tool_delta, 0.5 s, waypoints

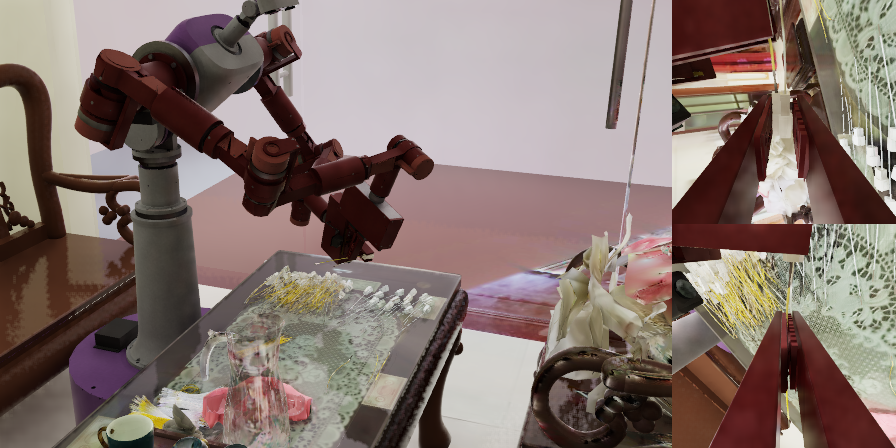R 39 697 1703, -33 93 19, 56 35 -75, 0. L 74 713 1740, 53 27 -81, -15 96 23, 12. Camera 866, 0 34 94, 100 0 0

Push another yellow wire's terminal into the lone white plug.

R510501500498511497499 L500499500500500500488
